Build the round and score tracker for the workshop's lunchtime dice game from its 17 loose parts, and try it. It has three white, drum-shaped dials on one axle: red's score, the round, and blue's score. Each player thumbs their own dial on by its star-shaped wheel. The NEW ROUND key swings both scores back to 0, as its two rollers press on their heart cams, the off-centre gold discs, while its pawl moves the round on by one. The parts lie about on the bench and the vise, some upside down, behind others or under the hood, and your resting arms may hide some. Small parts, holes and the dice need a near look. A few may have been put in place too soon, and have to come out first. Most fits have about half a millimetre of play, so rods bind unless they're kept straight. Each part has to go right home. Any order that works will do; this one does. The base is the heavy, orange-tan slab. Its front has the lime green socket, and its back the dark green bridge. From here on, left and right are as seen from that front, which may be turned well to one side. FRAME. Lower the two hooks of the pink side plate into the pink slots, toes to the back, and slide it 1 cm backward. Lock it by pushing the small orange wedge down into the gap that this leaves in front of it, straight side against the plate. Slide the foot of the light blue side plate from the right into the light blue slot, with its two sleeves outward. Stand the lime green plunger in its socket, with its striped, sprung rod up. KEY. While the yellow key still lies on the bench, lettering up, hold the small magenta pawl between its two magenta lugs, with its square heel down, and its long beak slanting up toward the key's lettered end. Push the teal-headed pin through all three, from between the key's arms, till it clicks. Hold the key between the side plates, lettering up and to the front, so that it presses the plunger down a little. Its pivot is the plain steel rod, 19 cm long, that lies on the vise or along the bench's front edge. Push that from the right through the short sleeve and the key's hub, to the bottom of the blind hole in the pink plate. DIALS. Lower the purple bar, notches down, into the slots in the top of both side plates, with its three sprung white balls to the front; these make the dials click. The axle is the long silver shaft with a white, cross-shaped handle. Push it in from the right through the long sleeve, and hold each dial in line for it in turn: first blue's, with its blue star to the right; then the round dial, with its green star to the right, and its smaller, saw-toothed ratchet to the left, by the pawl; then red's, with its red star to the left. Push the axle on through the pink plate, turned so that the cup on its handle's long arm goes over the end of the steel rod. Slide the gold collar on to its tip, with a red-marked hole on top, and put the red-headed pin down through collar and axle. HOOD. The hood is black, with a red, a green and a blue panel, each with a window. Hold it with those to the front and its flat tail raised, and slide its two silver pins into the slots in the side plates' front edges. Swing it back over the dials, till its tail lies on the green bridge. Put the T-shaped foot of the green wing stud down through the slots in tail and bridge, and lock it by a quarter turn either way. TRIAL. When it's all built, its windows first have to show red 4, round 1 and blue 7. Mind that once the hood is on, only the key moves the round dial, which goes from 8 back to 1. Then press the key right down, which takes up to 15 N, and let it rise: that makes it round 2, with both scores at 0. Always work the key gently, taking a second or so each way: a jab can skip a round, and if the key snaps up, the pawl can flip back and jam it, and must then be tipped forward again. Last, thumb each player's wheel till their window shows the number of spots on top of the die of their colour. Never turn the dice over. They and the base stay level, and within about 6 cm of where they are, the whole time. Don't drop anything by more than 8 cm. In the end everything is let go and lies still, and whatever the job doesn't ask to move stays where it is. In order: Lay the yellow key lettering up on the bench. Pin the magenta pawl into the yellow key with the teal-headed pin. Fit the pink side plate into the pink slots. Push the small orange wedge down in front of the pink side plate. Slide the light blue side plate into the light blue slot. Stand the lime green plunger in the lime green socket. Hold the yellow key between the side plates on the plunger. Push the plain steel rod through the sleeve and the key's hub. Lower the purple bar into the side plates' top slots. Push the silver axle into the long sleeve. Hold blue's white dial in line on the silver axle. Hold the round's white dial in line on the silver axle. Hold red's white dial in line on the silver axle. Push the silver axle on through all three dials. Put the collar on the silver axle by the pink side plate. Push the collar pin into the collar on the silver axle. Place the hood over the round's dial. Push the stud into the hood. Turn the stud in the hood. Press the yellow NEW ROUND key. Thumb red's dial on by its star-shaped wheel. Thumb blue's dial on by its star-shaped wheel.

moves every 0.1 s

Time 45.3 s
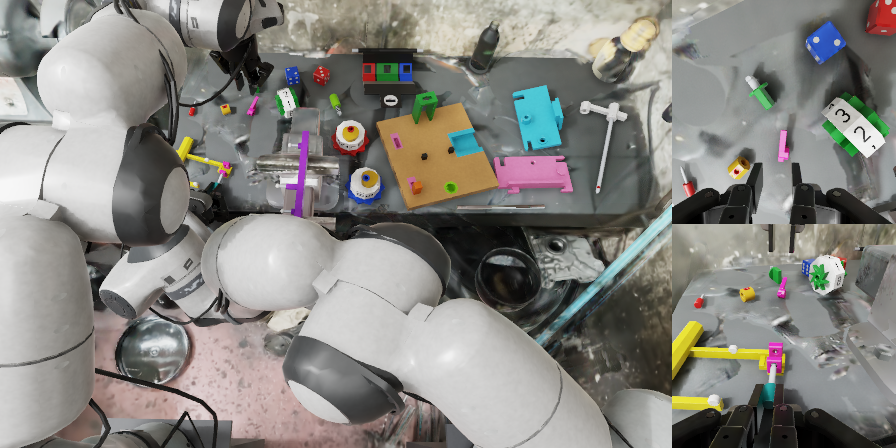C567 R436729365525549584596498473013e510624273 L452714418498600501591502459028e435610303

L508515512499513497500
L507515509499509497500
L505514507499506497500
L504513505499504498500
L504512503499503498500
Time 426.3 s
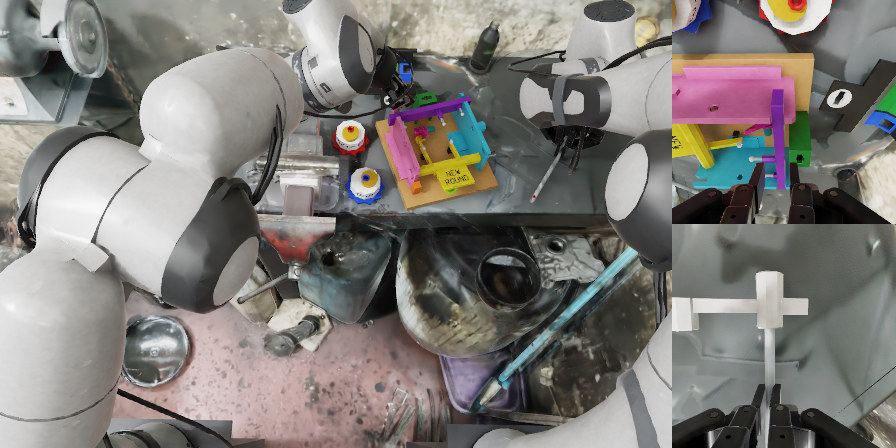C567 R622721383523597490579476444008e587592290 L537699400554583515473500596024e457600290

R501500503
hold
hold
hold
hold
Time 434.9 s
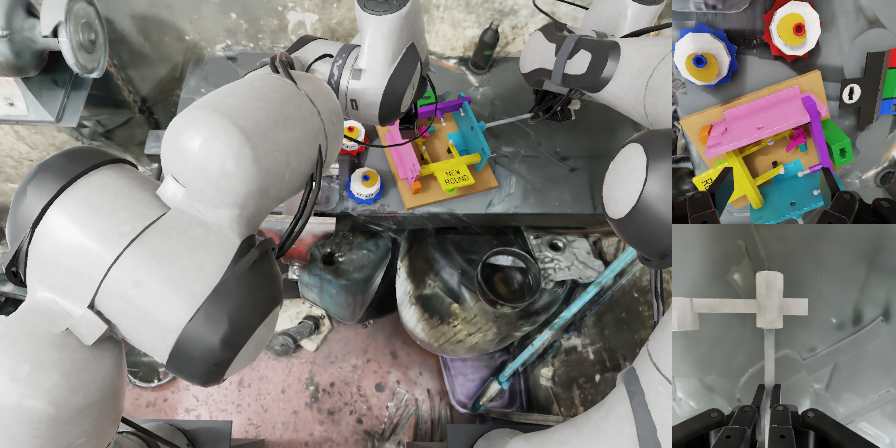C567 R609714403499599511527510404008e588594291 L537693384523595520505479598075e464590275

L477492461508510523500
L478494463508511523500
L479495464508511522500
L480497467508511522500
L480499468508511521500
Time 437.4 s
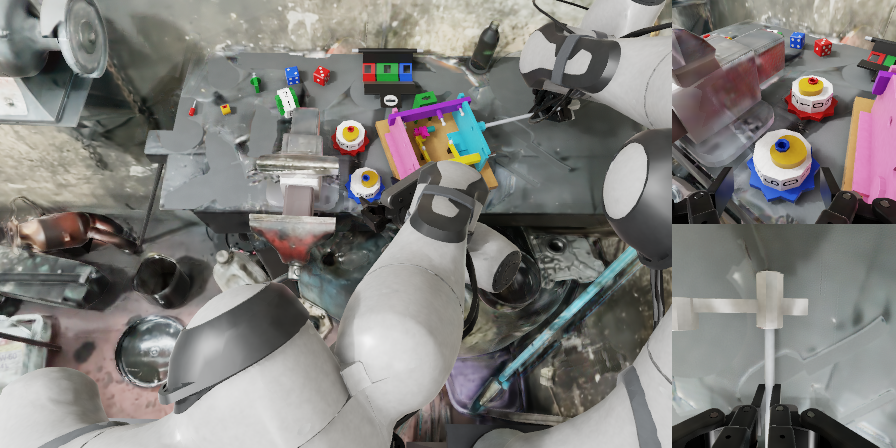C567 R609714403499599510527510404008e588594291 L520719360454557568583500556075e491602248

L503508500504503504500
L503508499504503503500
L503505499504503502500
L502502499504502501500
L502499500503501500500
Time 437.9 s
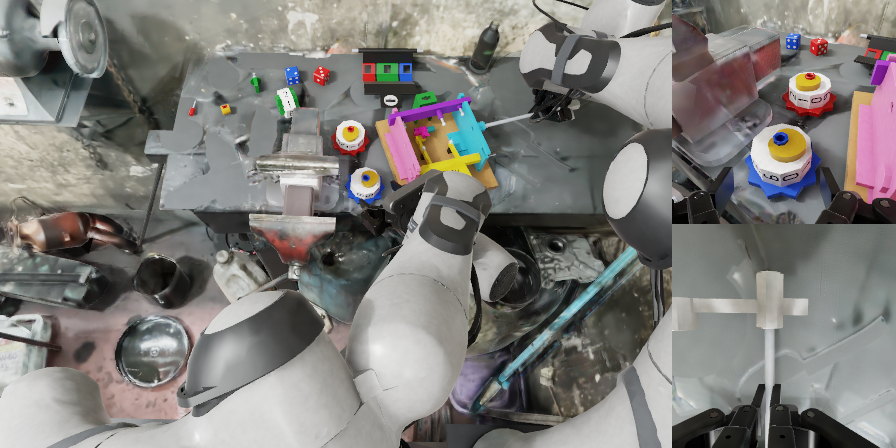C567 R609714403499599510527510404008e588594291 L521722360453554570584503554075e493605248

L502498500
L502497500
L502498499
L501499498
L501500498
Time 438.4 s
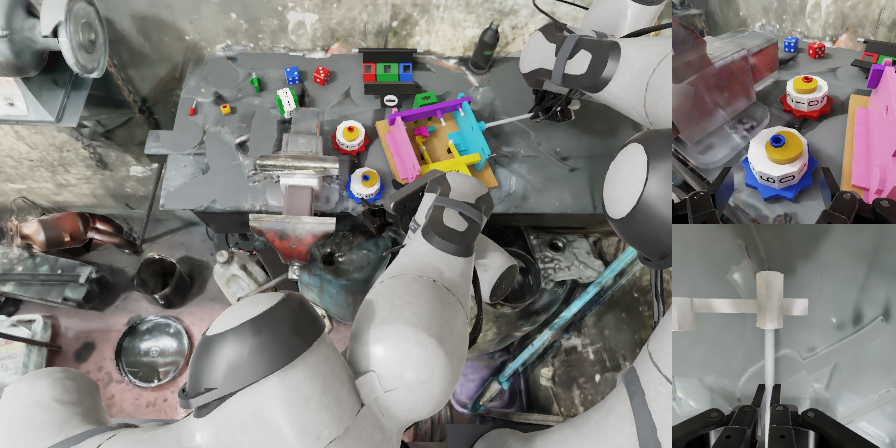C567 R609714403499599510527510404008e588594291 L521721360454553571584501554075e493605247

L500500497
L499501498
L498501498
L498501498
L498501499
L499501499
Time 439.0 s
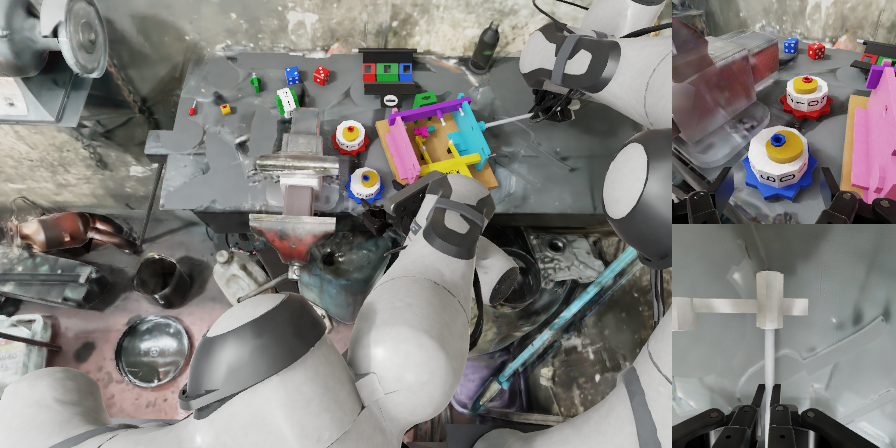C567 R609714403499599510527510404008e588594291 L521721360454553571584501554075e493605247

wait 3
L499501501
L498503503
L497504505
L496505507
L496506509
L496508510
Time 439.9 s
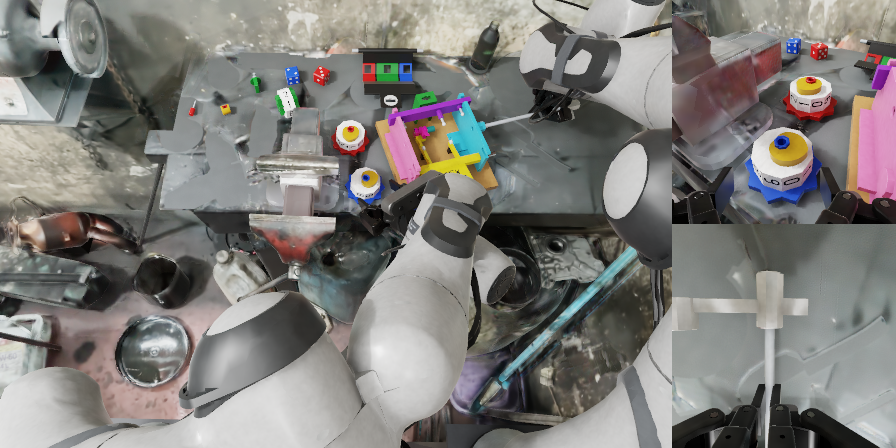C567 R609714403499599510527510404008e588594291 L520722360453552571584502554075e493606248

L497508511
L498509512
L499509512
L501510513
L502510513500502497500
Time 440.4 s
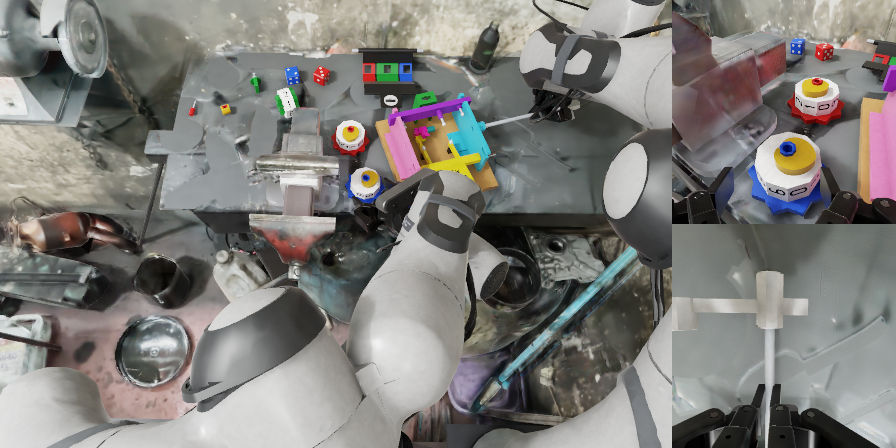C567 R609714403499599510527510404008e588594291 L517723362452552571584502555075e493607249

L502510514500502497500
L502510514500502498500
L502510515
L502509515
L503509516500502498500
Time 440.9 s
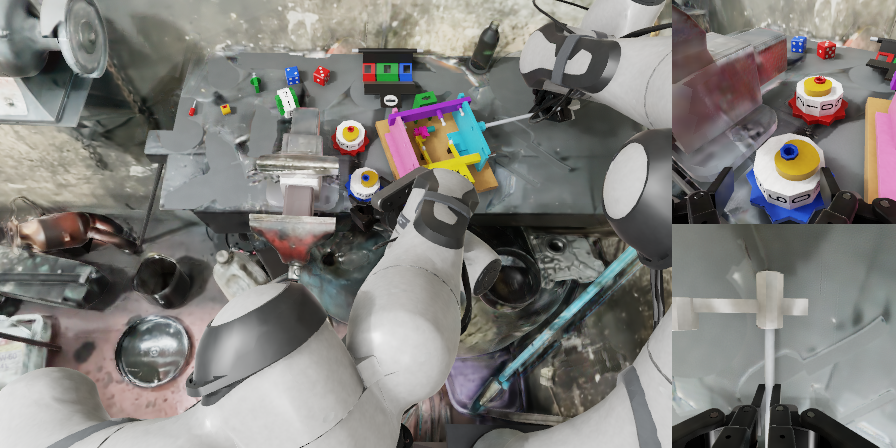C567 R609714403499599510527510404008e588594291 L515725364452552571584502555075e493608250

L503509516500502498500
L503509516500502498500
L503510516500502498500
L502510516500502498500
L504508514500502498500
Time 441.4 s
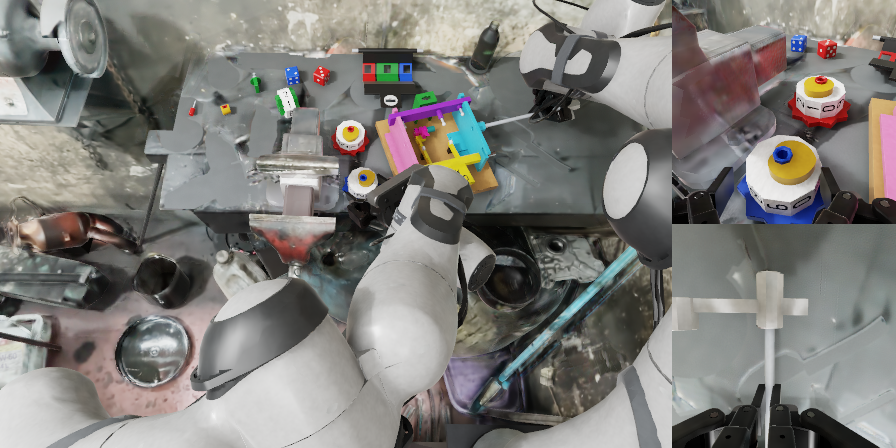C567 R609714403499599510527510404008e588594291 L514727366452552571584502555075e494609252

L505507512500502498500
L506505510500502497500
L507504509500502497500
L507504509500502498500
L506504509
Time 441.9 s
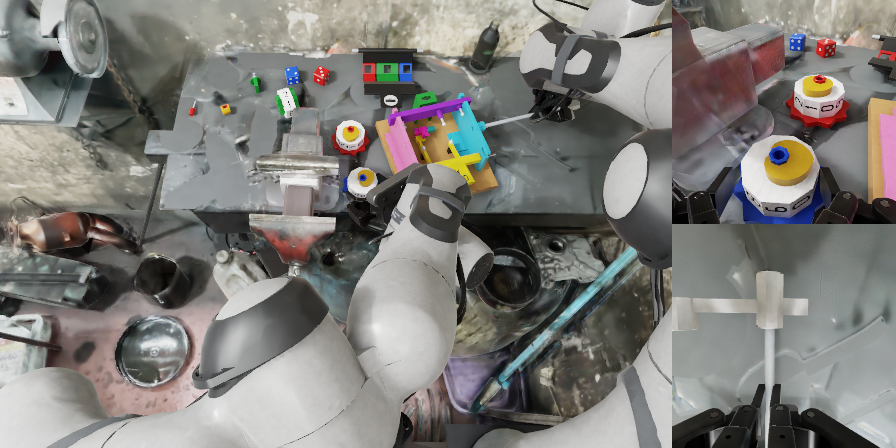C567 R609714403499599510527510404008e588594291 L514727367453552571584501555075e494610252

L505504508
L503503506
L502502504
hold
hold
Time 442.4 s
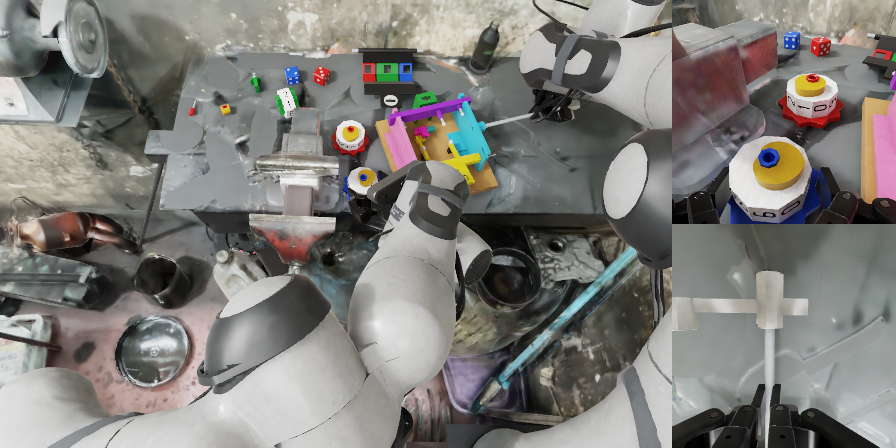C567 R609714403499599510527510404008e588594291 L515729369454553572584500554075e494611253

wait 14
L499499498
L499499498
L499499498
L499499498
L499499498
L499499498
L499499498
L499499498
L498499498
L498499498
L498498499
L499498499
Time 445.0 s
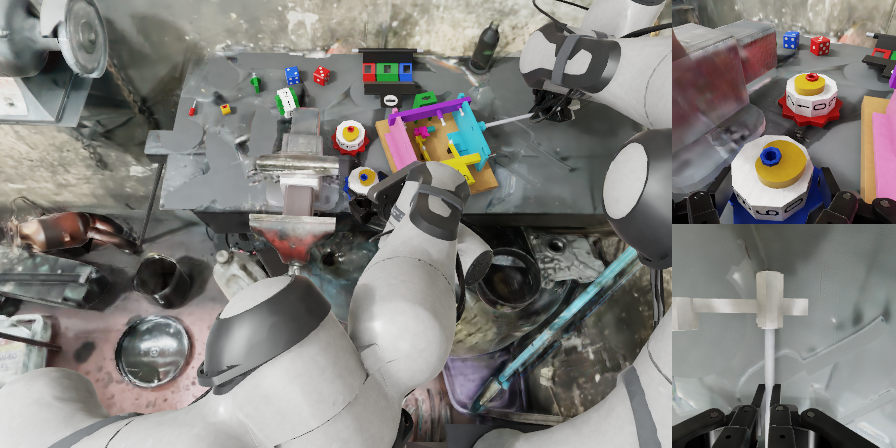C567 R609714403499599510527510404008e588594291 L515728369454553572585501553075e494611253

hold
hold
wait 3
L504496494
L508491488
L512486482
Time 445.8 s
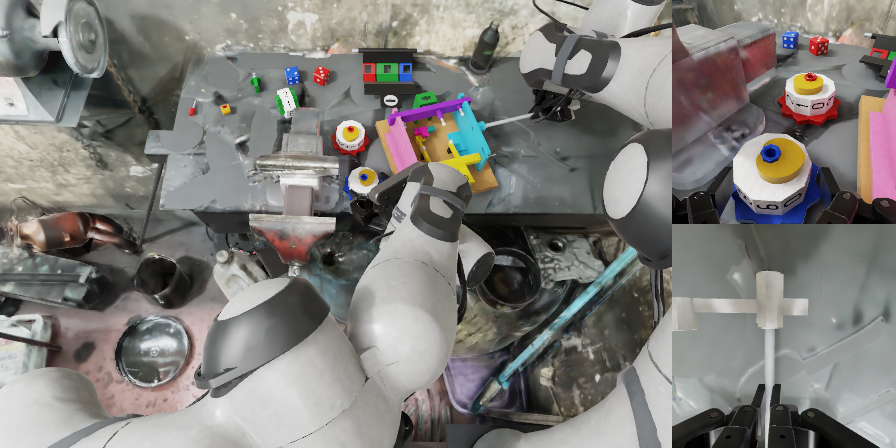C567 R609714403499599510527510404008e588594291 L517727368455553572585501553075e494610252

L513483479
L512482477
L511483476
L506489482
L501495488498498500500
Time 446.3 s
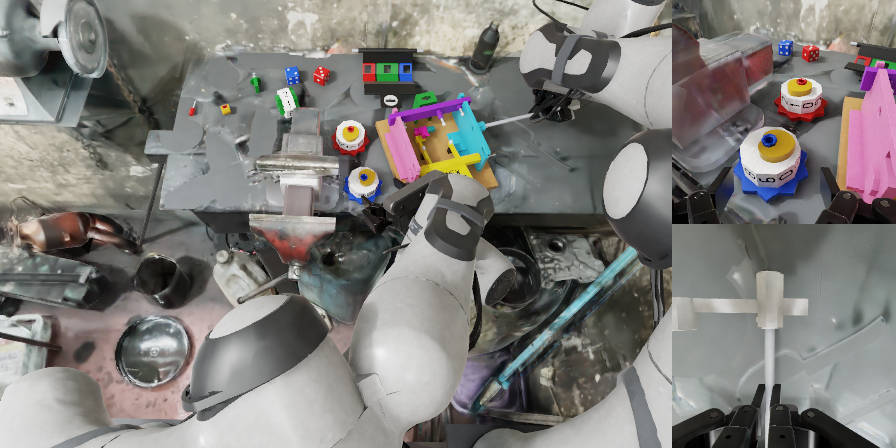C567 R609714403499599510527510404008e588594291 L522721361456552573586500551075e493606247

L498499493498497500500
L496502496498497500500
L497502497498497500500
L498502497
L499502498
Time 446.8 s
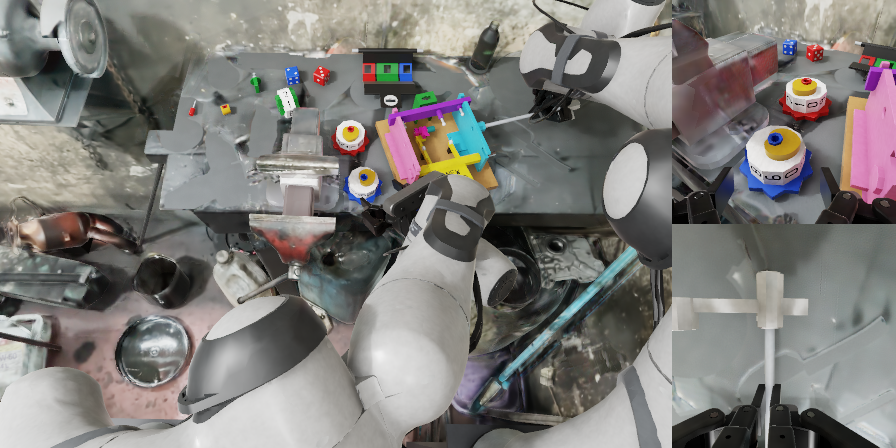C567 R609714403499599510527510404008e588594291 L521721360455552572585501553075e493605247

hold
hold
L501500502
L502500502
L502500502
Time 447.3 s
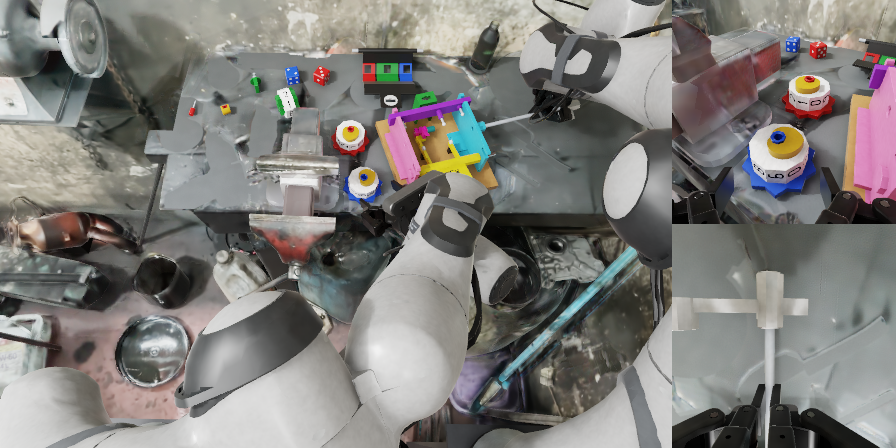C567 R609714403499599510527510404008e588594291 L521721359454553571584501554075e492605247

L502500501
hold
hold
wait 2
L496501500500508500500
L492501500500515500500
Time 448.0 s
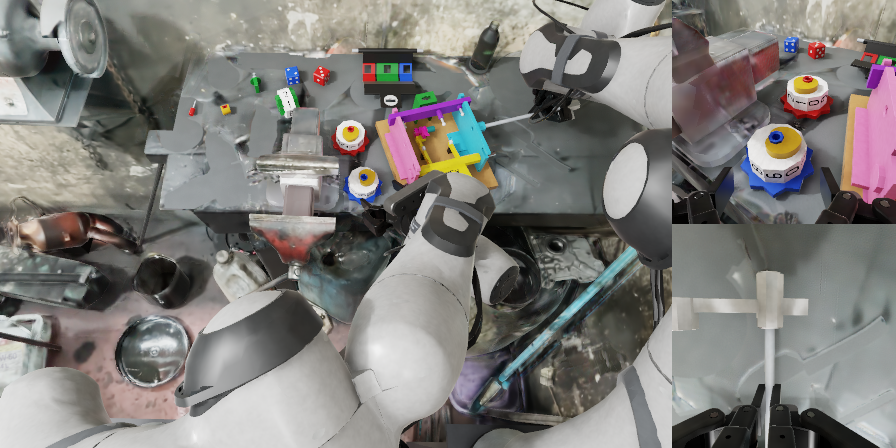C567 R609714403499599510527510404008e588594291 L521721360455553572586502552075e492604247

L489502501500521500500
L485501499501524498500
L485500497500525497500
L485501494499525497500
L487504497498517497500
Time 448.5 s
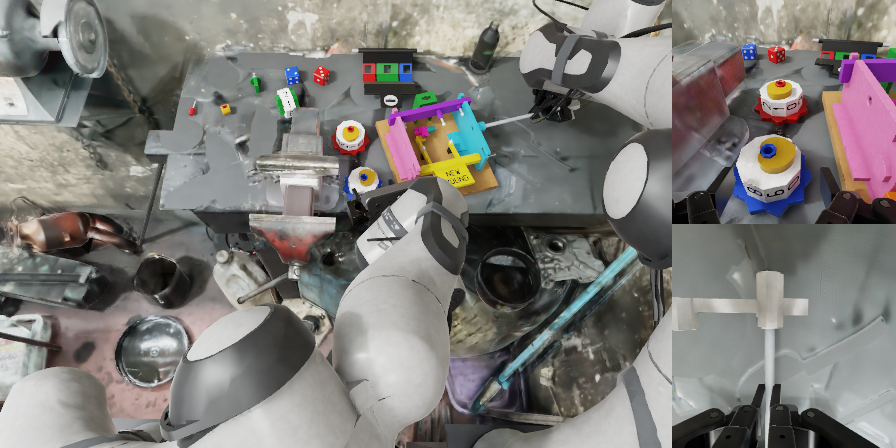C567 R609714403499599510527510404008e588594291 L518722363478551583597502525075e491602244

L489508502498510498500
L493507502498505498500
L496509506499503498500
L497511509499502498500
L497512511499502498500e510518500
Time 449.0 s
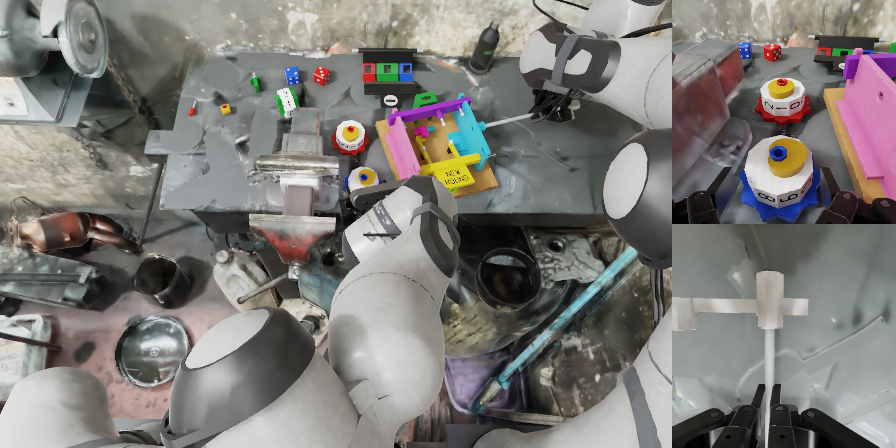C567 R609714403499599510527510404008e588594291 L516724365481552583598502521075e492603244

L499510511499503498500e510517499
L500510511499503498500
L501509510
L502508508
L501508508
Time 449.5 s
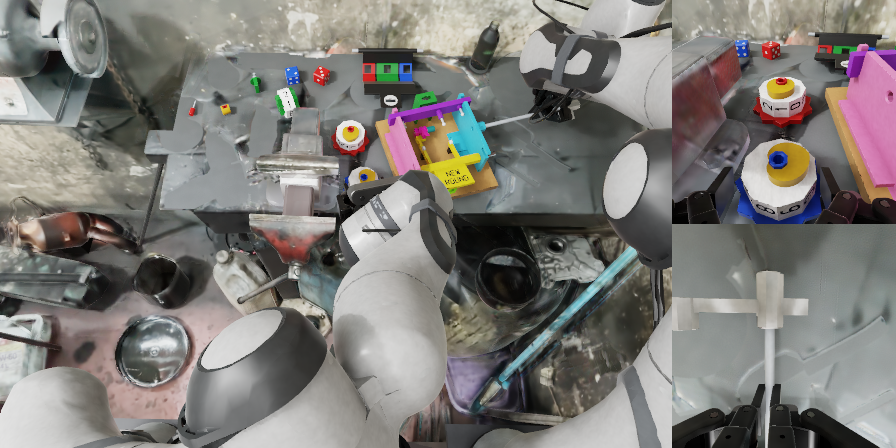C567 R609714403499599510527510404008e588594291 L515726368482552583598502520075e494606245

L500509509
L500508509e509517498
L501507507e508515497
L501505505
L502504502
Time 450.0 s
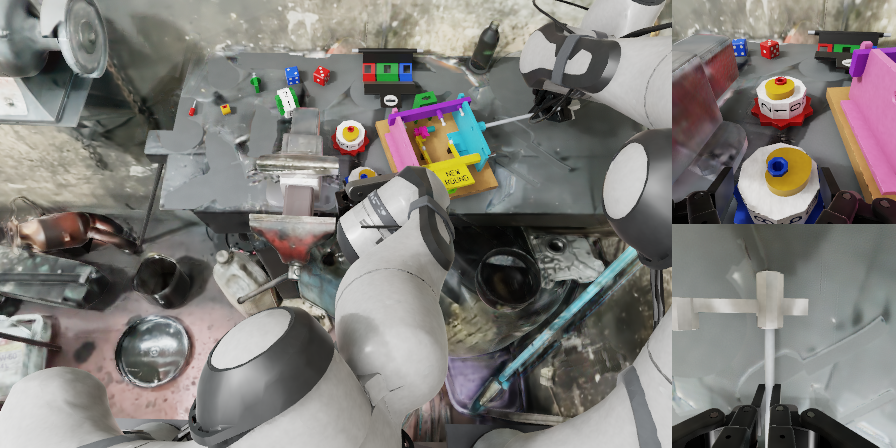C567 R609714403499599510527510404008e588594291 L514727370482553583598502520075e495608246

L503503500
L503503500
L502502500
hold
hold
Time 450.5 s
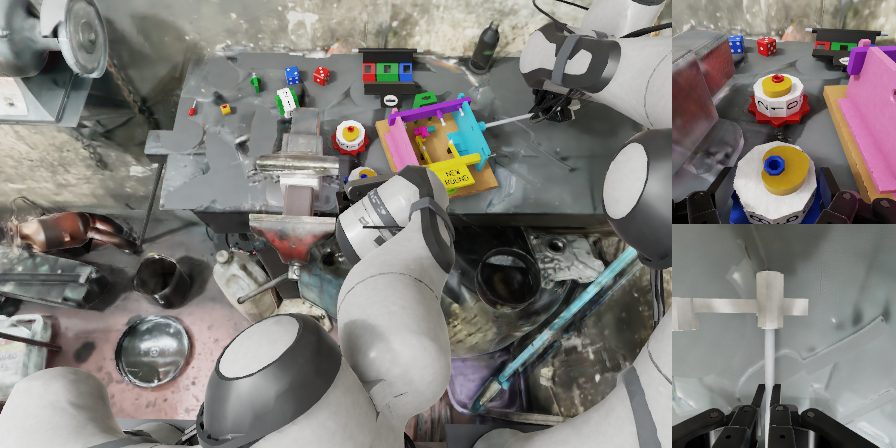C567 R609714403499599510527510404008e588594291 L515728370484553583598500519075e496610245

hold
hold
hold
hold
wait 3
L499500499500500500460
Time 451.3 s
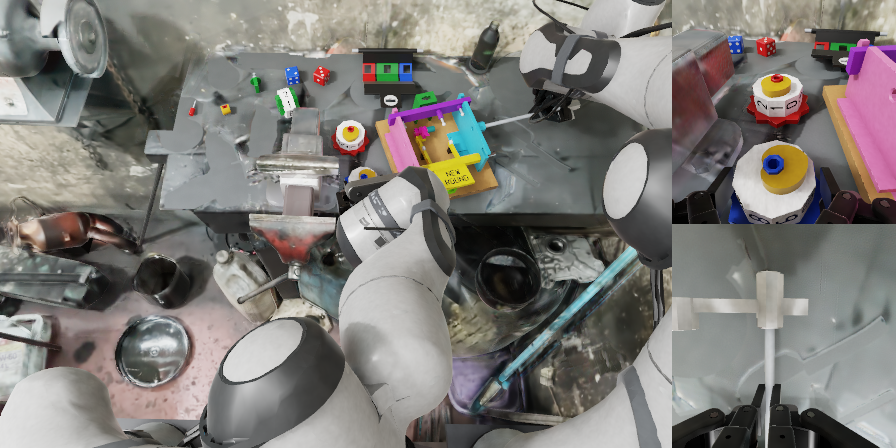C567 R609714403499599510527510404008e588594291 L515728370484553583598500518073e496611244

L499500499500500500460
L499500499500500500460
L499500499500500500460
L499500499500500500460
L499500499500500500460
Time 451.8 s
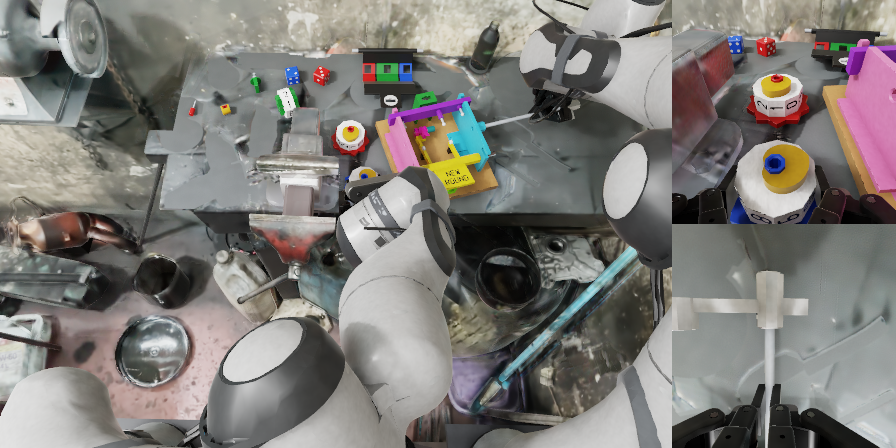C567 R609714403499599510527510404008e588594291 L515728370484553583598500519063e496610244

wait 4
L499496499
L499492499
L503485499
L507479499
L511470497
L513464496
L512460495
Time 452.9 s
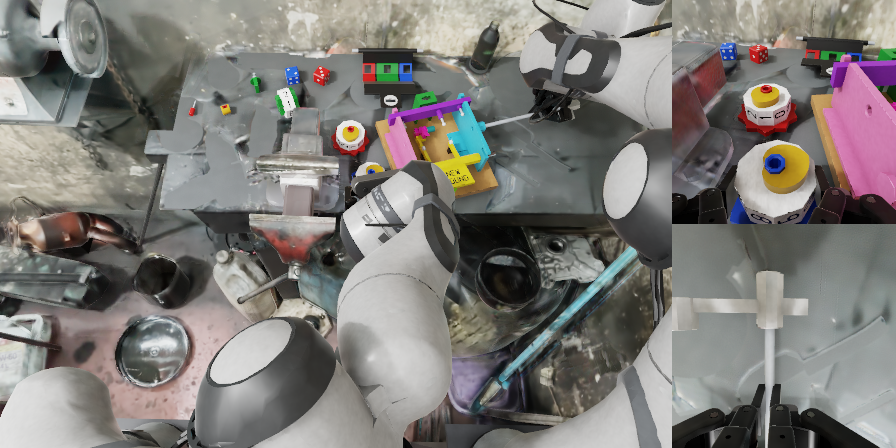C567 R609714403499599510527510404008e588594291 L520722370486553584599498517063e494607244

L509458494
L503468494500498502490
L498479494499498503490
L494488494499497503490
L493493495500497503490
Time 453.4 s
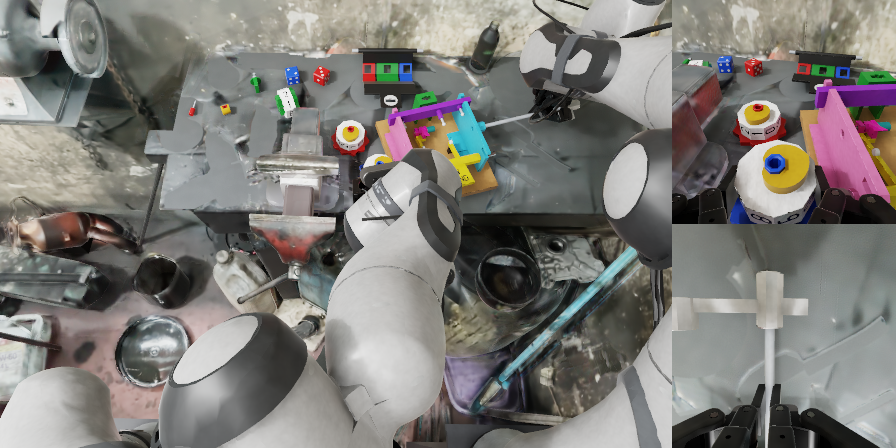C567 R609714403499599510527510404008e588594291 L522714370487553583598498517063e491601243

L494494496500498503490
L496494496500498503490
L498495496
L499496497
L500497498
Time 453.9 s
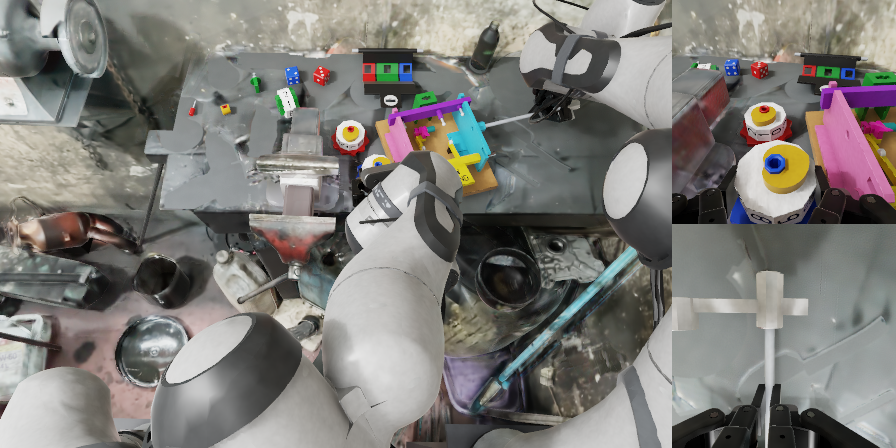C567 R609714403499599510527510404008e588594291 L521713369484553583598501519063e490599243

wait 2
L500501502
L500502502
L500502502
L500502502
L500502502
L500501502
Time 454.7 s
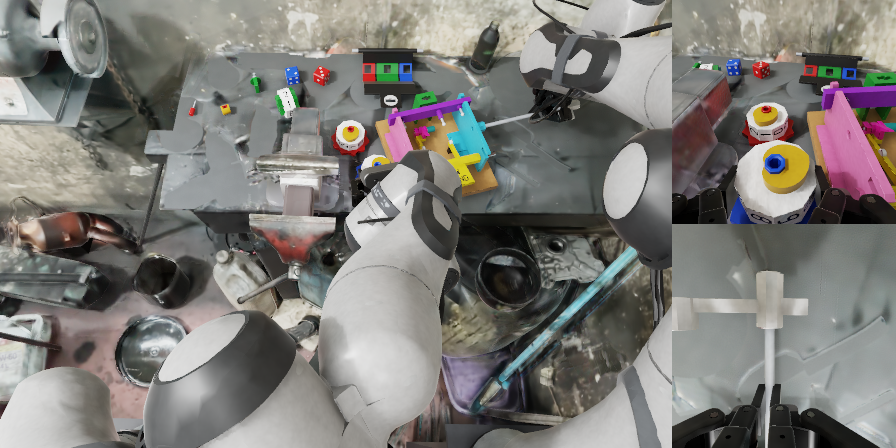C567 R609714403499599510527510404008e588594291 L521713368483553583598501519063e489598243

L501501502
L501501502
L502501501
L502501501
L502500501
L502500501
L502500502
L502500502
L502500501
L501501501
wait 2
L500489501498497495490
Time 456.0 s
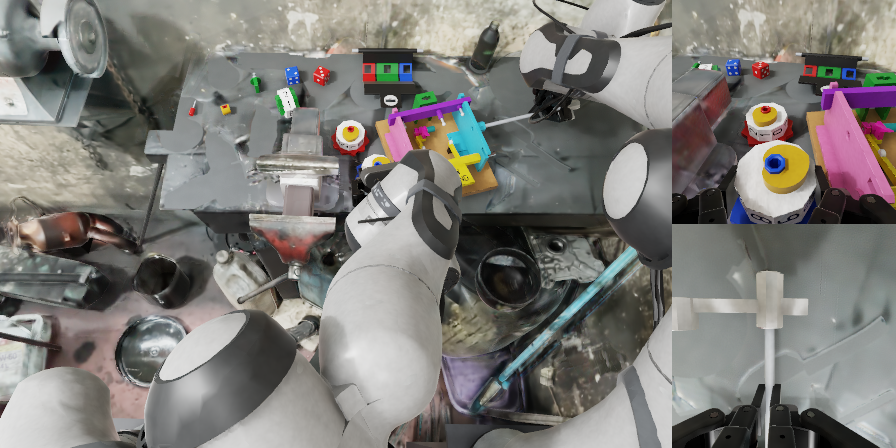C567 R609714403499599510527510404008e588594291 L521713369483553583598500519063e489598243

L501476500496494491490
L503465500494491486490
L504456499492490484490
L506452499491488481490
L508452499490487480490
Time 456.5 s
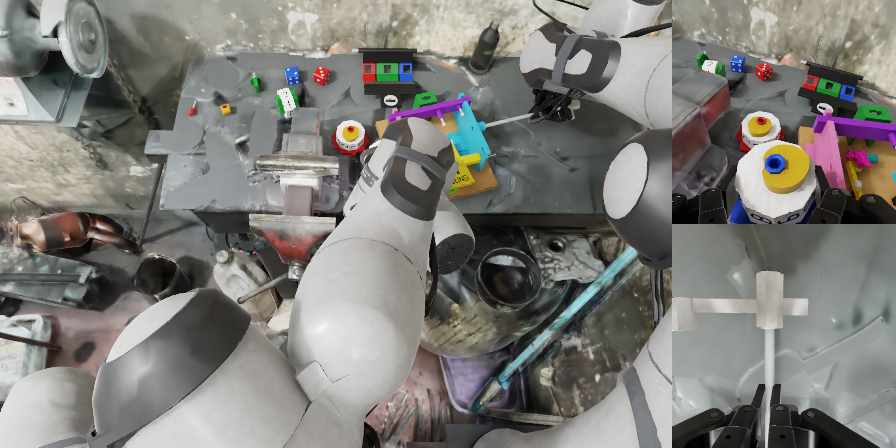C567 R609714403499599510527510404008e588594291 L524702371484560578594484531063e483591246

L512455499489487480490
L515458500489487480490
L519463501489487479490
L522467503490486479490
L524473504490486480490
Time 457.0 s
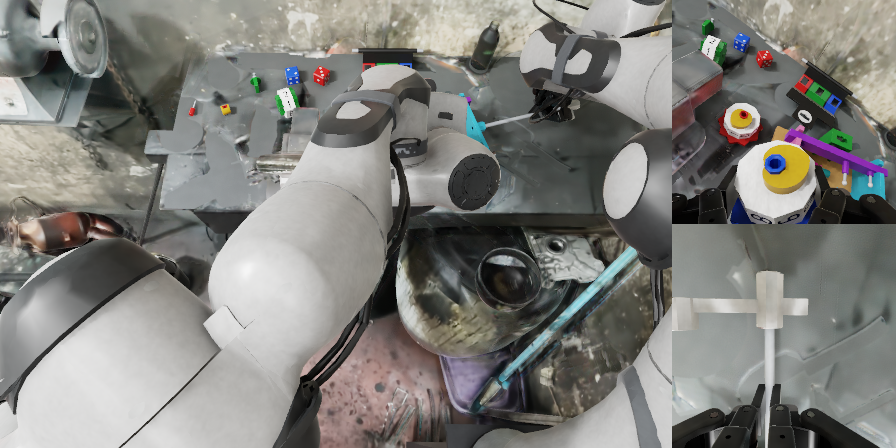C567 R609714403499599510527510404008e588594291 L531688375490573568579464550063e472583253

L526477506490486480490
L529483507490486481490
L530486509490486481490
L532490511491487481490
L533494513491487481490
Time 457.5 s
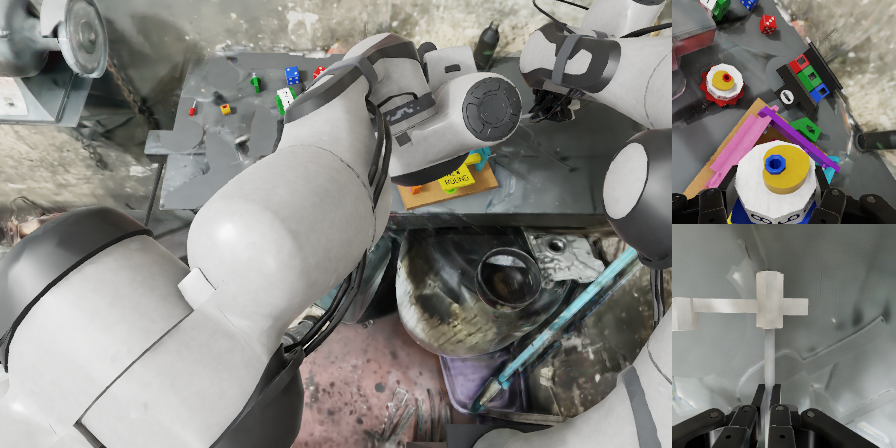C567 R609714403499599510527510404008e588594291 L542680379501582557556452568063e470584259

L534501515491486481490
L535506516491486481490
L535511516491486481490
L535514516491486481490
L534518516491485481490
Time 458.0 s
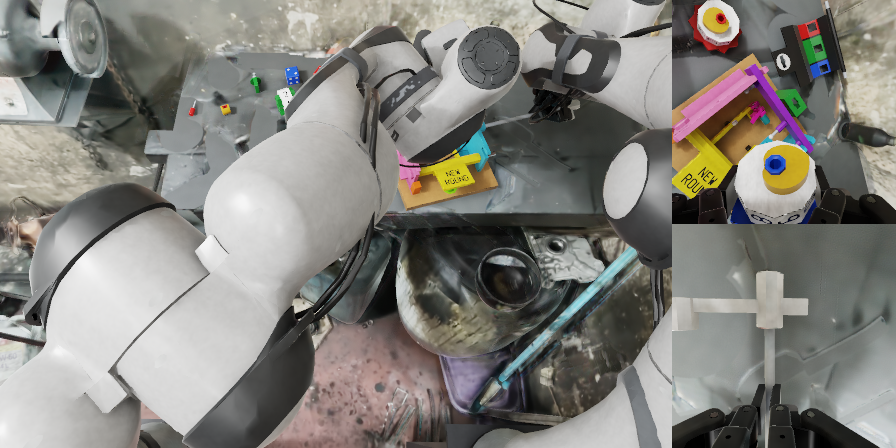C567 R609714403499599510527510404008e588594291 L554681384514586548530450581063e471589266

L534520516491485480490
L532523515492485480490
L531525515492485479490
L528528514493485479490
L525529512494485480490
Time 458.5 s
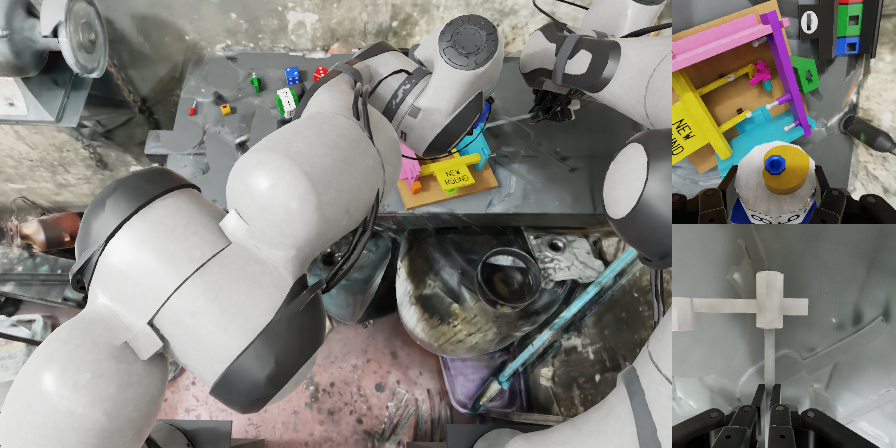C567 R609714403499599510527510404008e588594291 L563688388528587541502456590063e473597274

L519523509496489485490
L515521506496491487490
L513518504497492488490
L511516503497493489490
L509516503498493491490
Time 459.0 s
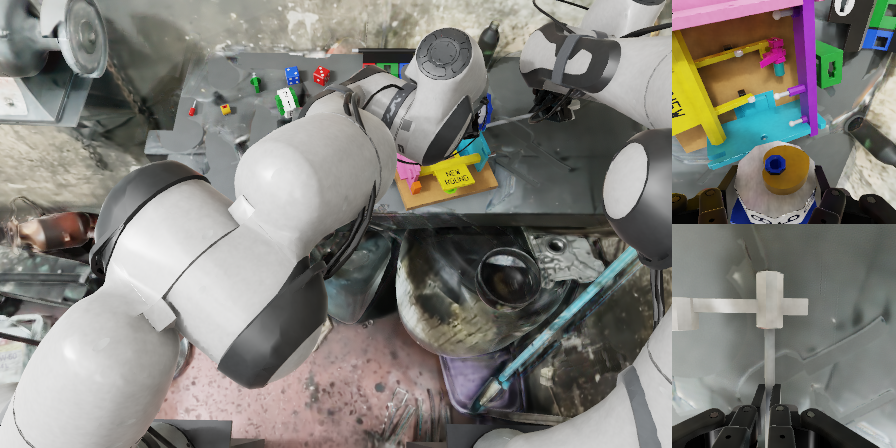C567 R609714403499599510527510404008e588594291 L567694390537584540486463592063e473601278

L508516502498494492490
L507515501499495493490
L507515500499495493490
L506515500499495494490
L505514499499496494490
